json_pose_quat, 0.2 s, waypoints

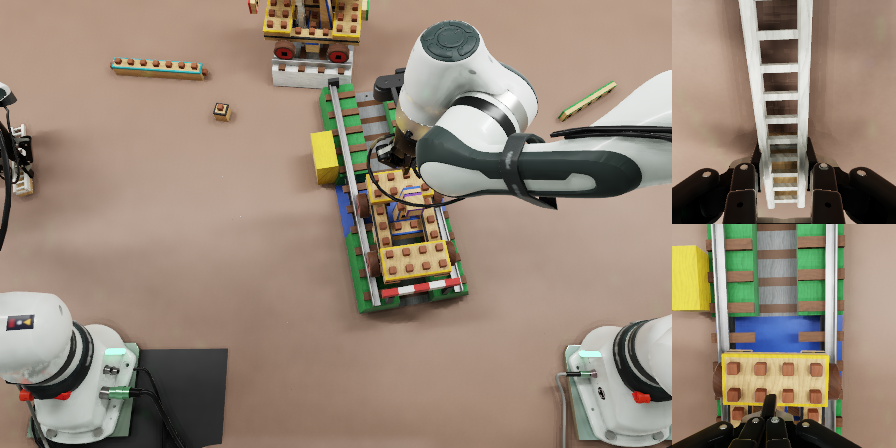R 332 -103 205, 2 3 -100, 17 -99 -3, 0. L 413 755 14, -30 -10 -95, 29 -96 1, 32. Camera -93 19 1035, 35 1 -94, 0 -100 -1
{"right": {"position": [0.332, -0.103, 0.205], "rotation": [0.015, -0.996, -0.085, -0.011], "gripper": 0.000}, "left": {"position": [0.413, 0.755, 0.014], "rotation": [0.027, 0.976, 0.145, -0.158], "gripper": 0.032}}

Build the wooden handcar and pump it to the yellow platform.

{"right": {"position": [0.332, -0.102, 0.205], "rotation": [0.013, -0.996, -0.085, -0.010]}, "left": {"position": [0.413, 0.754, 0.014], "rotation": [0.029, 0.977, 0.143, -0.155], "gripper": 0.000}}
